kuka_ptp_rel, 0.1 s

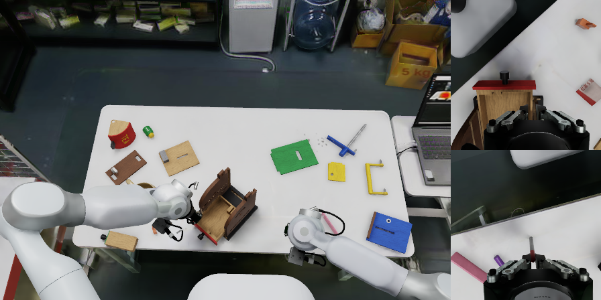R joints -14 33 -44 116 -50 14 -76, 394 -219 70, 25 -7 -97, 26 96 0, 8. L joints -40 -53 106 -105 63 -31 22, 447 119 80, 19 -17 -97, 65 76 -1, 13. Camera 48 -13 1338, 46 3 -89, 3 -100 -2

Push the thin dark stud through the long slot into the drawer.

R: PTP_REL {A1 0.96, A2 -0.35, A3 0.47, A4 0.95, A5 1.60, A6 0.14, A7 -1.19}
R: GRIP(0.0)
L: GRIP(12.5)
